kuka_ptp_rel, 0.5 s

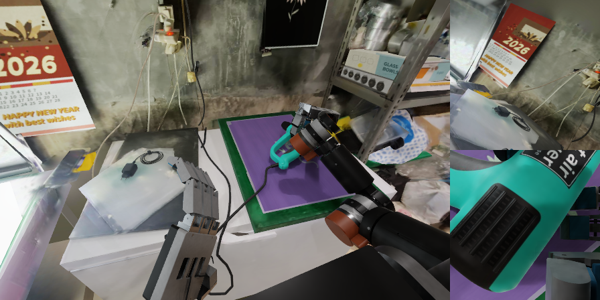R joints 153 -85 66 62 -33 -76 -124, 689 -582 112, -7 24 -97, -25 94 25, 17, tips -99 -43 147, -108 -124 141, -71 -125 130, -22 -92 55. L joints -83 -106 -33 87 -9 29 -79, 413 7 172, 83 51 -22, 38 -23 90, 139, tips -106 38 147, -154 200 130, -124 217 129, -92 230 129. Torso joints 509. Base. Head -20 38. Camera 122 -20 576, 75 -27 -61, -33 -94 1

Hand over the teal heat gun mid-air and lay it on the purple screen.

R: PTP_REL {A1 -0.80, A2 0.27, A3 0.14, A4 -0.86, A5 -0.26, A6 1.42, A7 1.05}
R: GRIP(0.0)
L: GRIP(141.8)
